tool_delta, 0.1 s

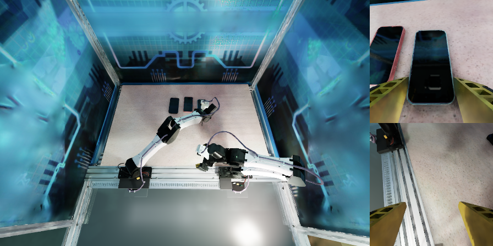R 84 875 265, -65 73 22, 33 1 94, 92. L 127 957 644, 0 69 72, 100 5 -4, 74. Camera 972, -1 87 50, 100 1 0

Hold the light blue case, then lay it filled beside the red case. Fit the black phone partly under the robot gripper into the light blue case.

R500500500500500500501 L500495505501498499459
